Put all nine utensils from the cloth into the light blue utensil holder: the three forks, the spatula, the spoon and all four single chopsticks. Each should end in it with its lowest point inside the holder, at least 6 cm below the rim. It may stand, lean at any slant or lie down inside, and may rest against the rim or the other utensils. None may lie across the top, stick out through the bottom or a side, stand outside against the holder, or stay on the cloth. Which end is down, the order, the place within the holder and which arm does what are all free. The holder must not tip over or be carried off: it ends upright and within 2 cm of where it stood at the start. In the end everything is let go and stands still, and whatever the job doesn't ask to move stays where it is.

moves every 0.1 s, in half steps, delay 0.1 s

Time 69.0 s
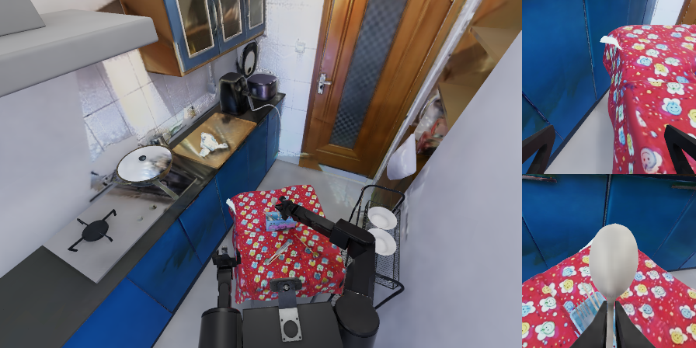C546 R518762441432543560561487578007e608718364 L453791389492539592600500509099e450785268

R503566520
R508570511
R499546506
R492538503
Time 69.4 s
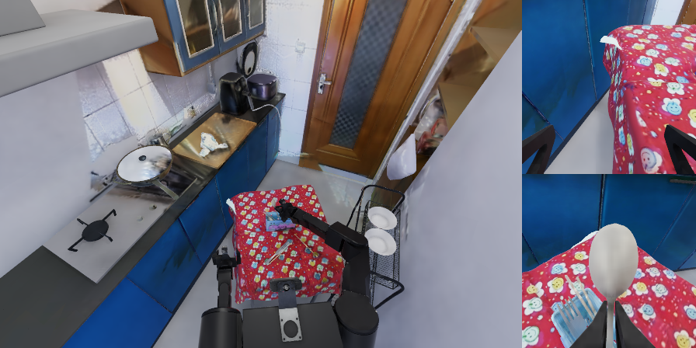C546 R521772444433542562564489576007e604723364 L453791389492539592600500509099e450785268

R490534502
R495540502
R496538500
R495530502
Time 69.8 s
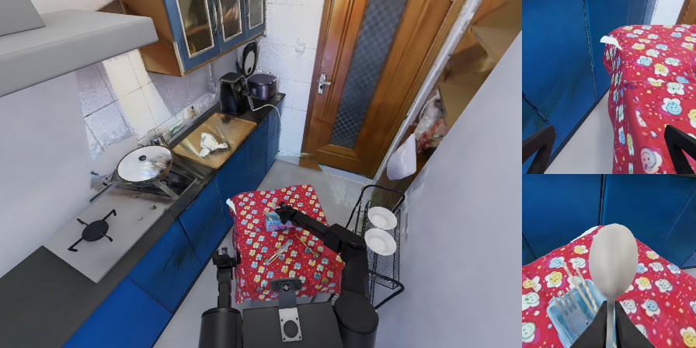C546 R521777443433542562563488576007e603726364 L453791389492539592600500509099e450785268

R492522503
R488522501
R488524501
R489524499
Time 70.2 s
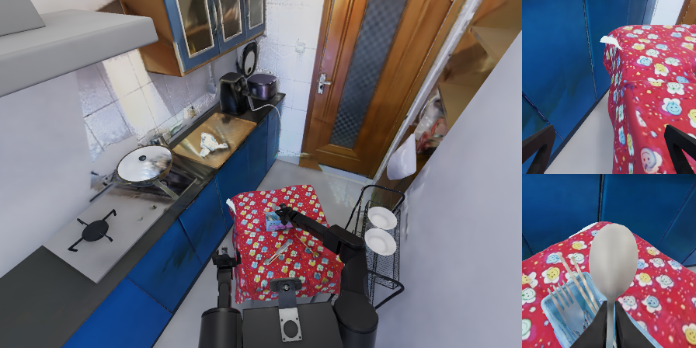C546 R521780444433541562563488576007e602727364 L453791389492539592600500509099e450785268

R491520500e487516500
R492514503501498498514
R489506503499500502507
R489498508500502500505
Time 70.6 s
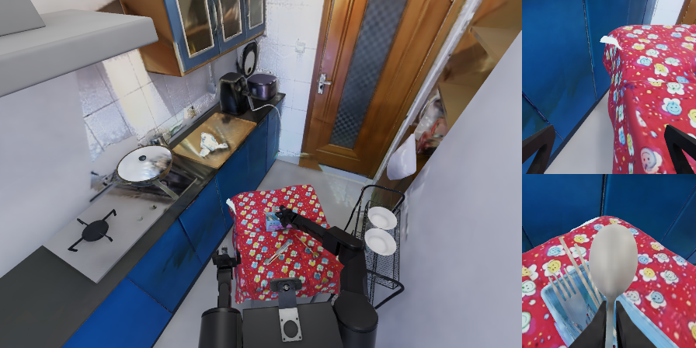C546 R521784443433543561562487577015e601729363 L453791389492539592600500509099e450785268

R487496507
R487496504
R491496504
R499498506500500500510
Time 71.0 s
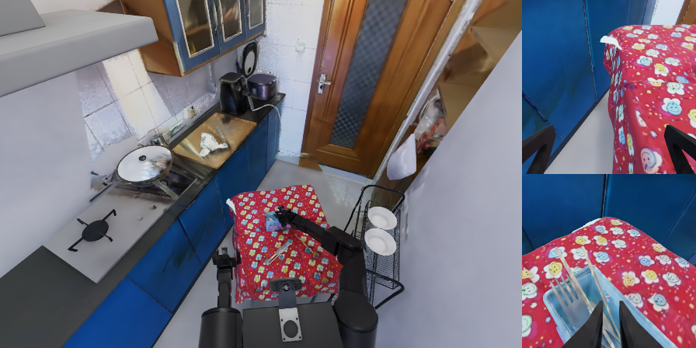C546 R519783443433542561562488577015e600729364 L453791389492539592600500509099e450785268

R504498506500500500510
R501498503500500500506
R496498500
R496496500
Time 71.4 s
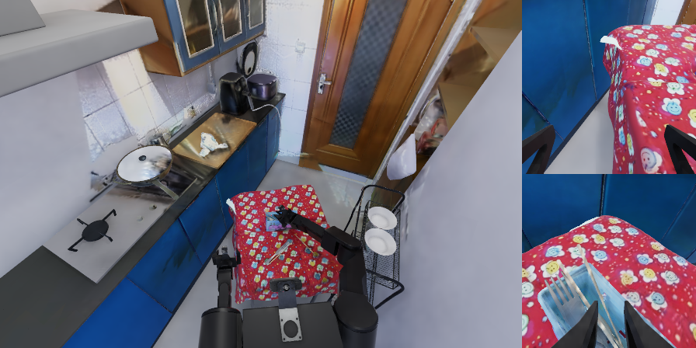C546 R520784443433543561563488577023e600729364 L453791389492539592600500509099e450785268

R496498498
R500500500500500500514
R500500500500500500514
R500500500500500500508
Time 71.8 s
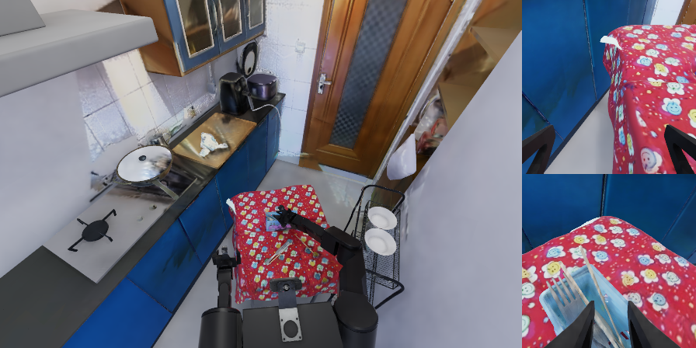C546 R520784443433543561562488577036e600729364 L453791389492539592600500509099e450785268

hold
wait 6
R513484489492504494500
R524468479484506487500
R533446463480504485500
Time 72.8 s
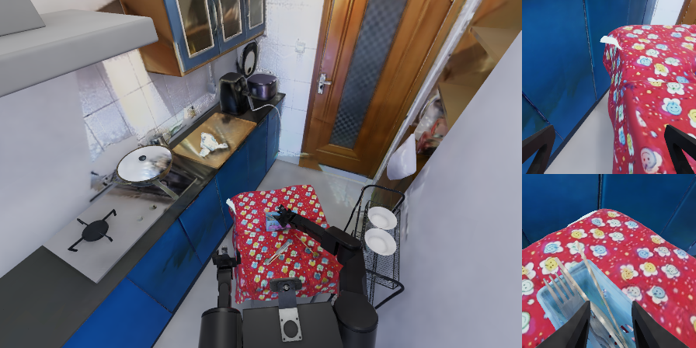C546 R521785440437551558564491576037e602727363 L453791389492539592600500509099e450785268

R550436469478508482500
R550456463480506483500
R548484459480506483500
R530504468486502488500
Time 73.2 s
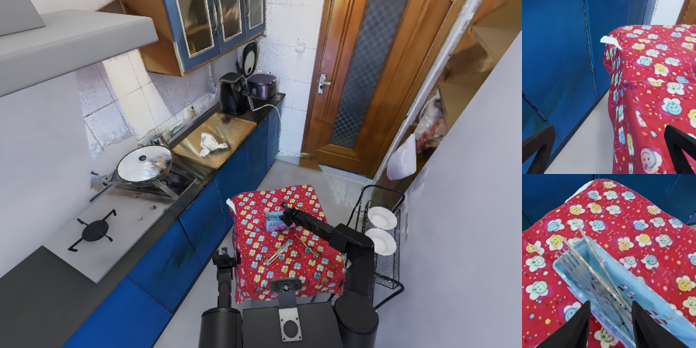C546 R531779434451570551569496572037e611722362 L453791389492539592600500509099e450785268

R533510474489502490495
R546526467483506485495
R550526469485506486500e526502484
R552530468483506485500e524506483
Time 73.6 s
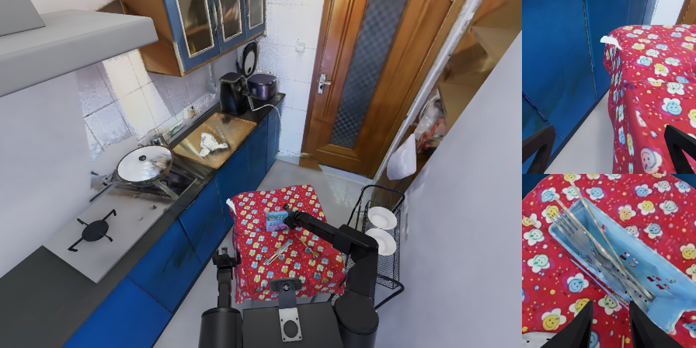C546 R538783429459579545571497571033e614721360 L453791389492539592600500509099e450785268

R551538461479506485500
R547538461481506488500
R551540461480508485494
R555546454478506482494
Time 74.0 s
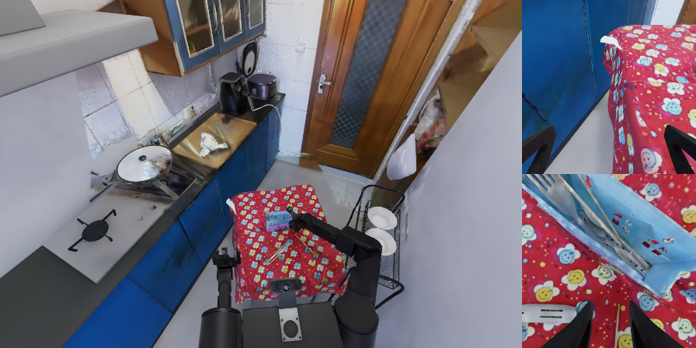C546 R546789424470588536574498567030e616721358 L453791389492539592600500509099e450785268

R548544459480504485500
R551546458480506485500
R554548460480508483500
R553548462480508485500
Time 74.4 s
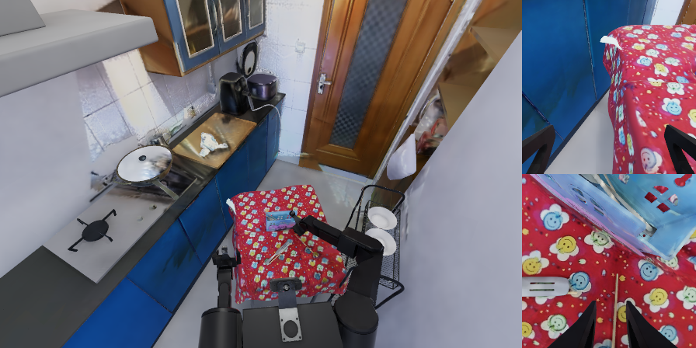C546 R553796417480595525576499565027e617721358 L453791389492539592600500509099e450785268

R538536474487506491500
R531536487493506492500
R530540490493506492500
R524544488492504494500
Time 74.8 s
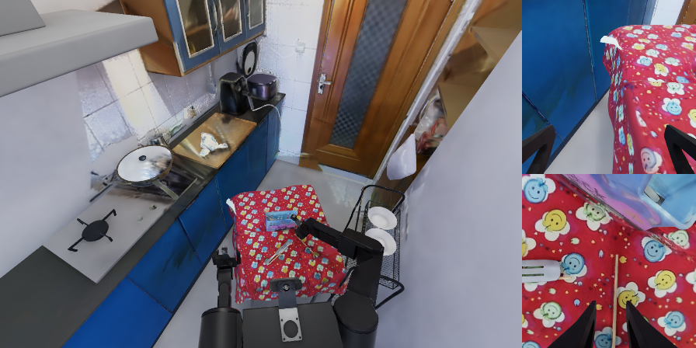C546 R557801415485597520578499563027e617722357 L453791389492539592600500509099e450785268

R519540489494502495500
R510532489494502495500
R503528490495500497500
R503526490495500497500e496520495
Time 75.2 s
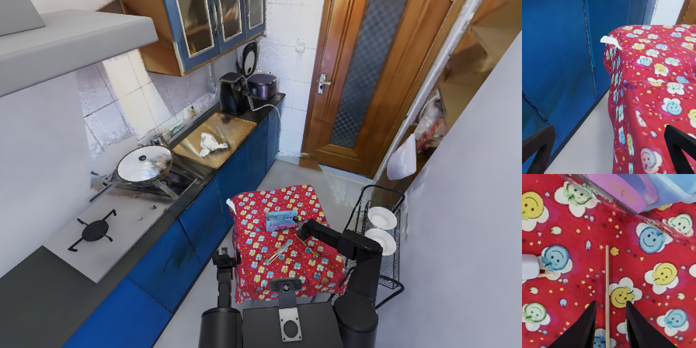C546 R559805415488598517579499562027e617724357 L453791389492539592600500509099e450785268

R511530488496502495500e496520494
R505528489
R503516495496500498500
R502512496
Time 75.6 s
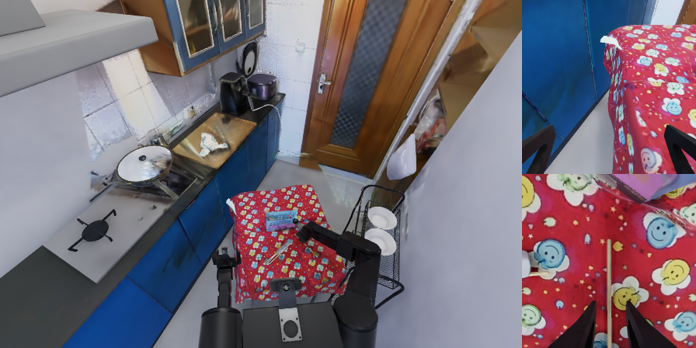C546 R560809413489598515579499561027e616726357 L453791389492539592600500509099e450785268

R502508496
R504506497
R505506496
R504506497
R504506497
R504506497
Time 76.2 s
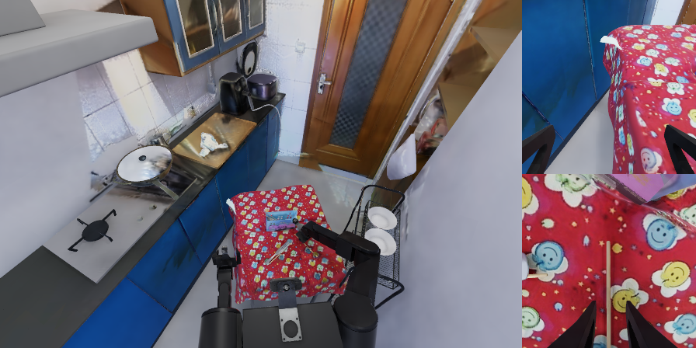C546 R561809413489598515579499561027e615726357 L453791389492539592600500509099e450785268

R500504496
R500504496
hold
hold
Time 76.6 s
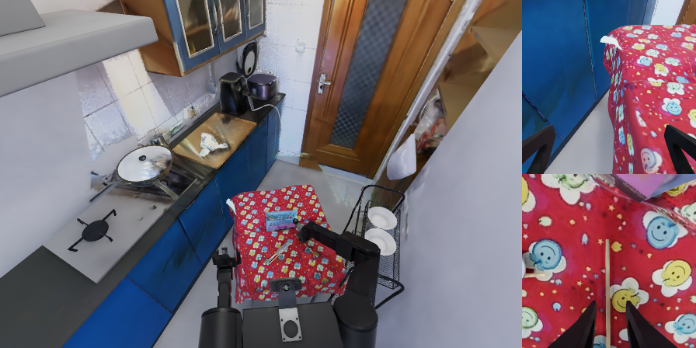C546 R561810413489598514579500561027e615727357 L453791389492539592600500509099e450785268

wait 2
R498508499
R495518497
R497520496
R498516499
R504510502
R503510504
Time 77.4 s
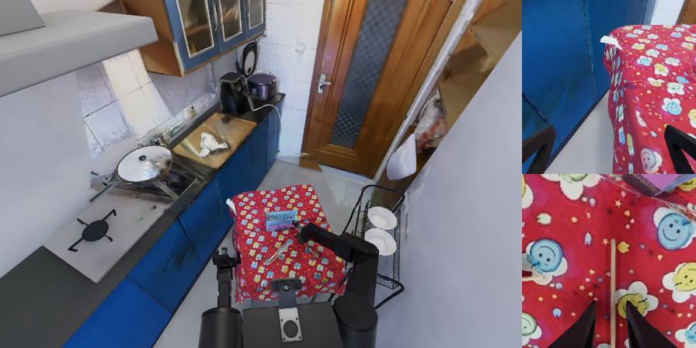C546 R560812413489598514579500561027e614728357 L453791389492539592600500509099e450785268

R502510501
R502510501
R502508501501500498473
R502508501501500498473
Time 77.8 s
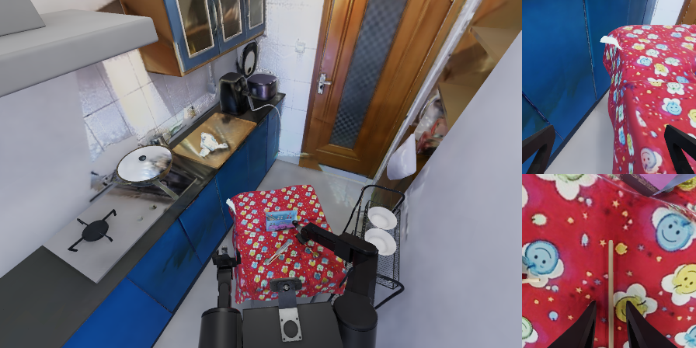C546 R559813413488598514579501562012e614728357 L453791389492539592600500509099e450785268

R507508499501500498488
R512508499
R512508499
R512508499
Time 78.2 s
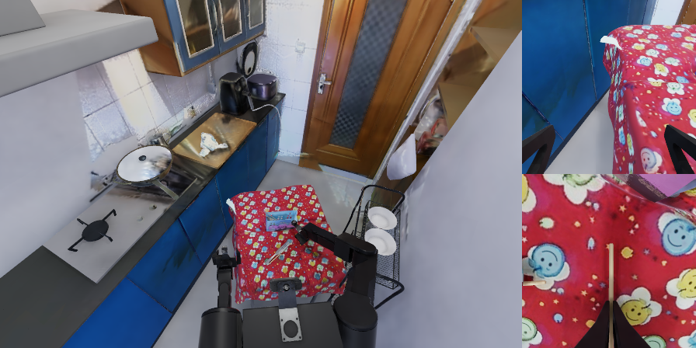C546 R559813413488598514579501562003e614728357 L453791389492539592600500509099e450785268

R512492499
R512476499
R505438503511498505497
R504402506521494515497
R509380509529490522497
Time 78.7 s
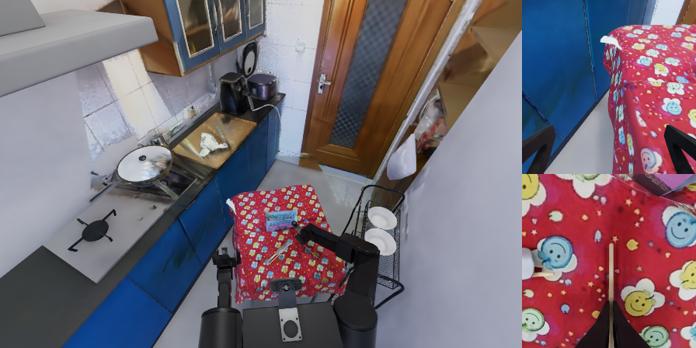C546 R559808410485597517578501563003e618726355 L453791389492539592600500509099e450785268

R504368518535490525497
R499412511522494514497e545482469
R496458503509496505497e517498484
R491486500
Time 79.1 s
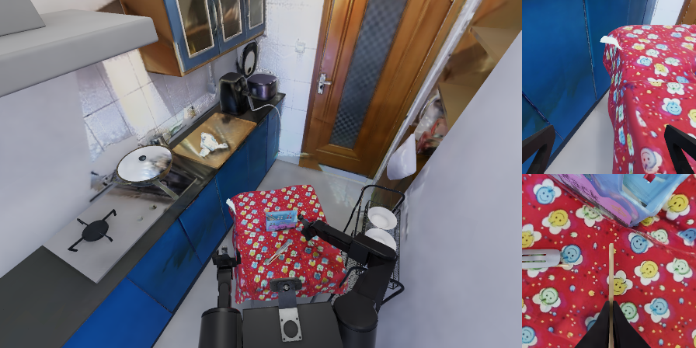C546 R561790414475591532576498565003e628721349 L453791389492539592600500509099e450785268

R496500491
R496498494
R496494495
R497496496
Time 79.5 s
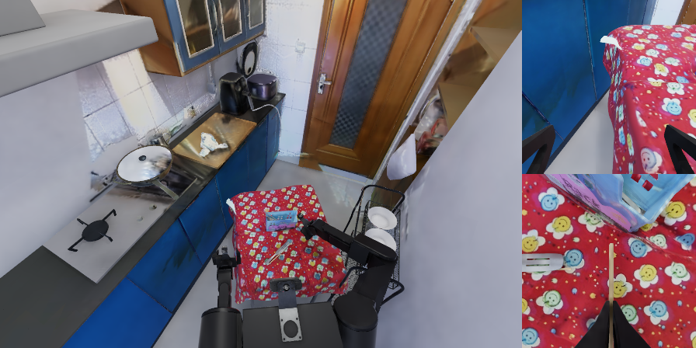C546 R560790413474591532576499565003e628722349 L453791389492539592600500509099e450785268

hold
hold
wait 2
R487482507509498505497
R474464516518494514497
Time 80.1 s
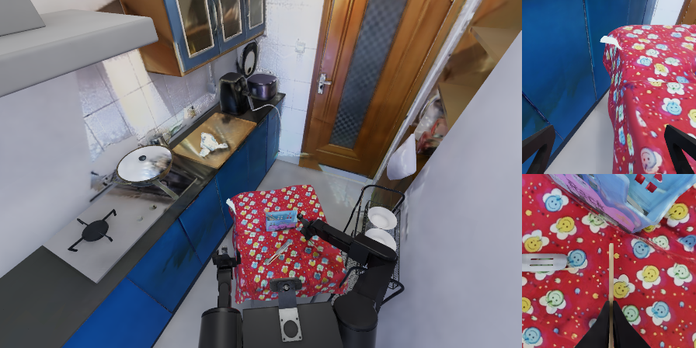C546 R559790413472590533575499566003e628722349 L453791389492539592600500509099e450785268

R460448520524492519497
R462440526528494521497
R461438523529492522497
R462440521528492521497
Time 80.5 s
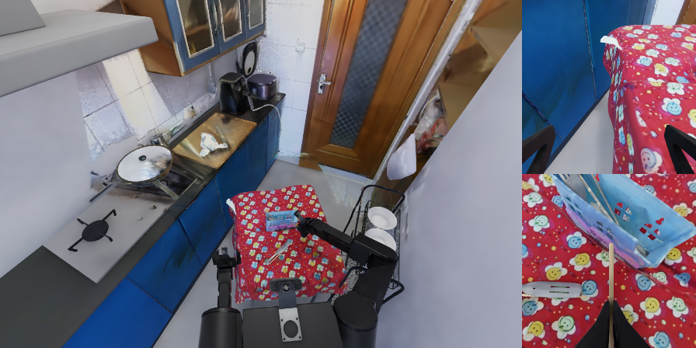C546 R549778418456577547570497571003e629722349 L453791389492539592600500509099e450785268

R463444519528494521497
R461442523529492522497
R454444519527490523497
R455442522527492523497e488524501
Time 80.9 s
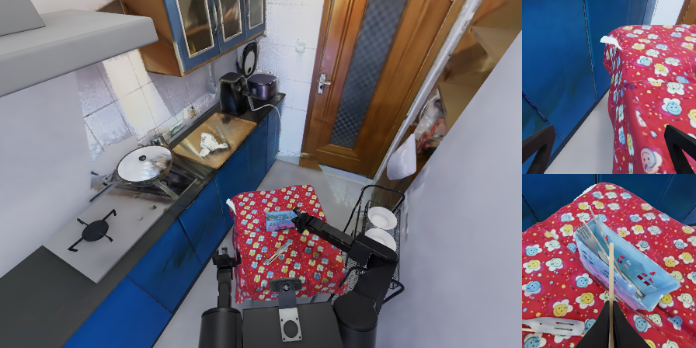C546 R541766422443557559567492574003e628723348 L453791389492539592600500509099e450785268

R445444524527492523497e478530507
R443448527526492524497
R444454539527492523497
R453458557525496522497
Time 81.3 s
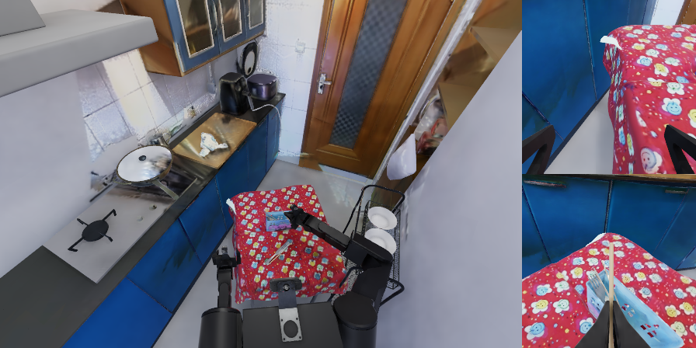C546 R529753426429533562562487577003e624727351 L453791389492539592600500509099e450785268

R456476568520498517497
R460488574518498514497
R468488580516500513497
R485518569512504506497
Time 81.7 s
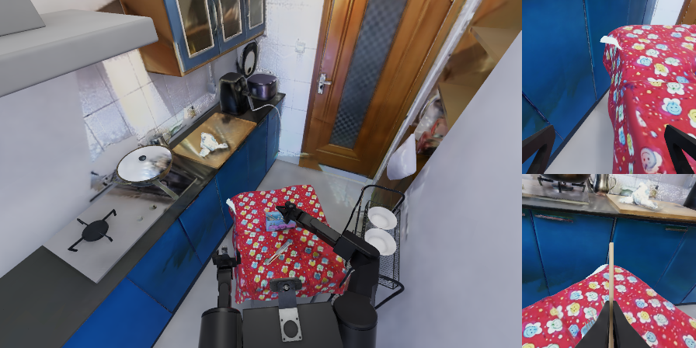C546 R518750435422514561559485579003e614730356 L453791389492539592600500509099e450785268

R498554553507504504497
R508564538504504502497e464530504
R512578524499506497497e471534499
R514584512495506502497
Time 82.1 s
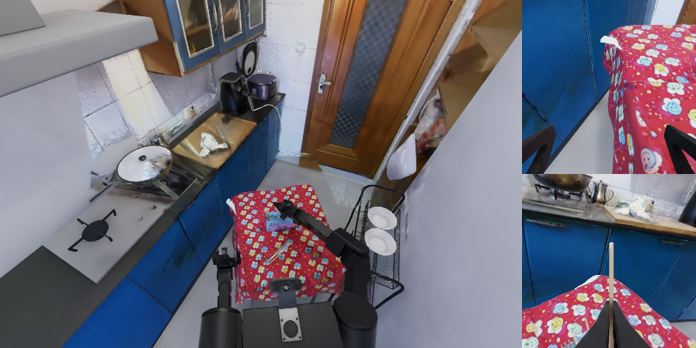C546 R517758442422508562560481578003e607733359 L453791389492539592600500509099e450785268

R515578510496504498497
R512552511497504496497
R506546505
R504544502
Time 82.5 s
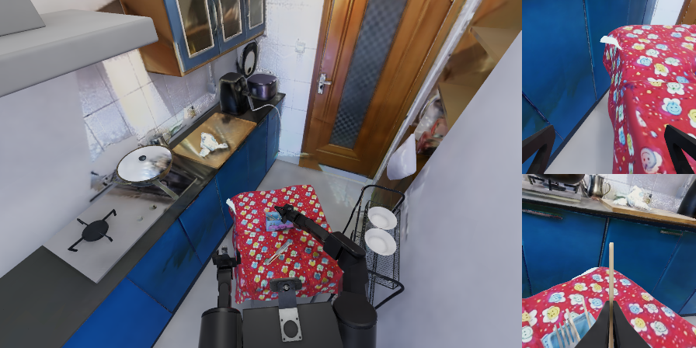C546 R520767443423508563561481577003e604737358 L453791389492539592600500509099e450785268

R504550502
R504548502
R505538503
R504532502
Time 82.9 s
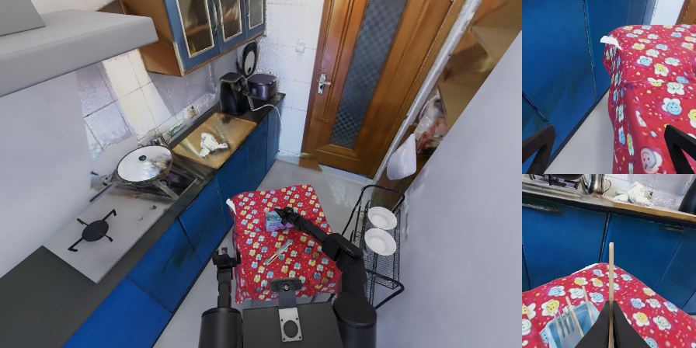C546 R520773443423508563561482577003e603738358 L453791389492539592600500509099e450785268

R504530502
R502532501
R502532501
R502528501
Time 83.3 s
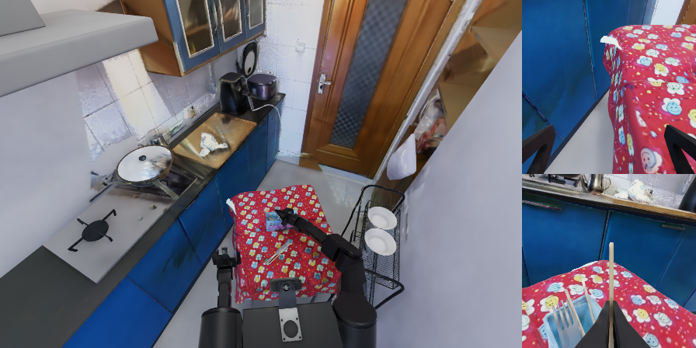C546 R520775443423508563561482577003e602739358 L453791389492539592600500509099e450785268

R502522501496502498517
R500518500496502498517
R499514502498500499513
R499512502
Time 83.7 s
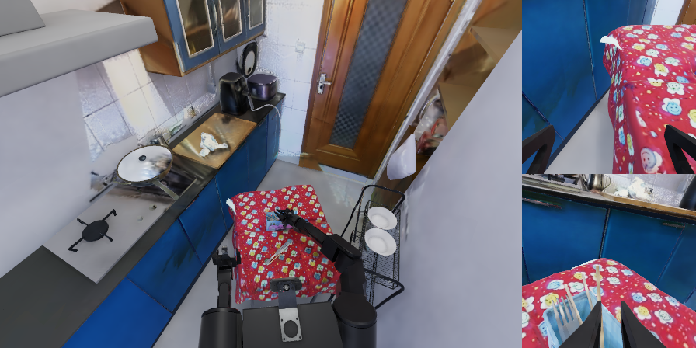C546 R521777443423508563561482577018e601739358 L453791389492539592600500509099e450785268

R501512503
R501510503
R499508502
R500506500
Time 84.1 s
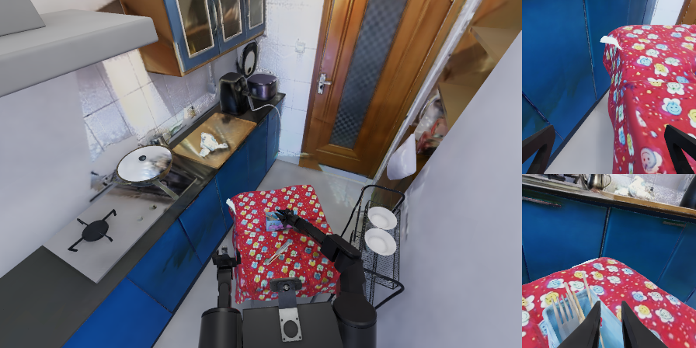C546 R521778443423509563561482577019e601740358 L453791389492539592600500509099e450785268

R500504500
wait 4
R507484490499496488500
R517468484499492479500
R525434477504484475500
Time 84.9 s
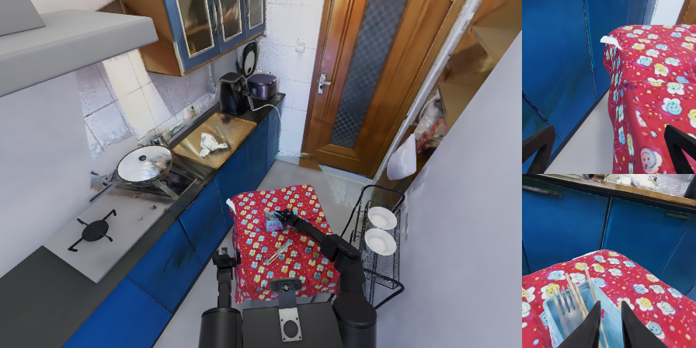C546 R520780440422518560558481579019e603737358 L453791389492539592600500509099e450785268

R539418482505484469500
R527418482507484468500
R508438471507482468500
R495476457503480468507
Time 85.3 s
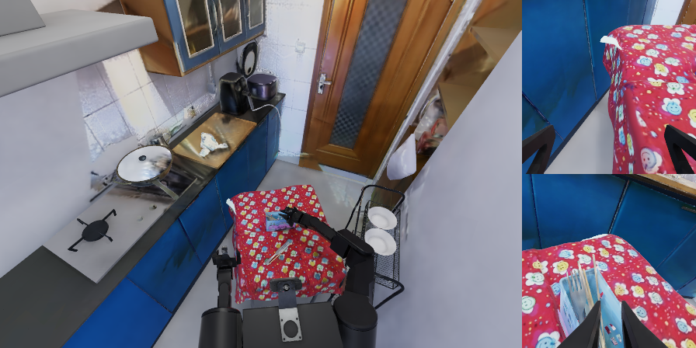C546 R526772436424538553543468585019e612729358 L453791389492539592600500509099e450785268

R494492454503480468507
R498498461503482468507
R497498462503484468500
R495500461503484468506e504480505
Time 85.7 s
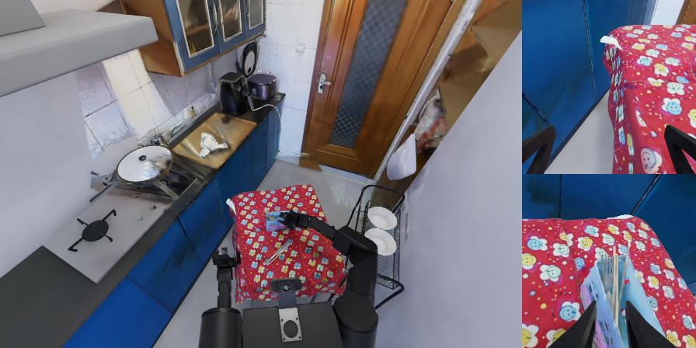C546 R524777427431558543523461589028e613724359 L453791389492539592600500509099e450785268

R494500459503482468505e502482505
R489500461502482470506
R484498460503482468500
R480498460503482468505
